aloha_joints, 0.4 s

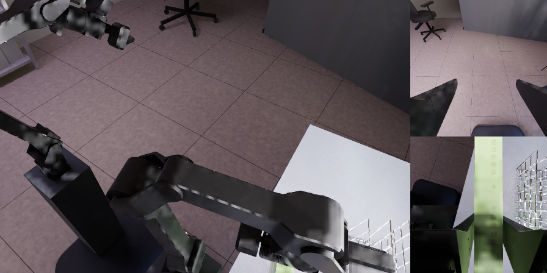R joints -72 75 67 -82 -21 -90, 122 -424 162, 34 11 -93, 31 -95 0, 27. L joints 0 69 75 -43 1 0, 352 245 296, 79 -1 -61, -2 -100 0, 86. Camera -129 -412 721, 53 39 -75, 59 -81 0
[-0.005, 1.200, 1.302, -0.757, 0.009, 0.009, 1.00, -1.254, 1.309, 1.162, -1.423, -0.368, -1.568, 0.31]

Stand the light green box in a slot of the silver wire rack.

[-0.005, 1.200, 1.302, -0.757, 0.009, 0.009, 1.00, -1.176, 1.295, 1.387, -1.544, -0.341, -1.434, 0.00]
